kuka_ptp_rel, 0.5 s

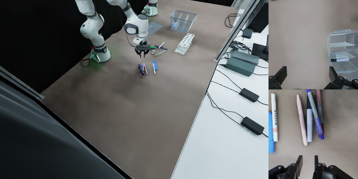R joints 13 -1 8 -154 -2 153 76, 389 -384 84, 1 -1 -100, -82 -57 0, 28. L joints 5 -1 -9 -90 4 88 1, 550 524 478, -1 7 -100, -7 -99 -7, 88. Camera 854 -1146 862, -34 44 -83, 83 55 -6

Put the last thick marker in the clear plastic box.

R: PTP_REL {A1 0.52, A2 4.86, A3 -1.13, A4 -0.24, A5 -2.28, A6 4.97, A7 1.62}
R: GRIP(28.2)
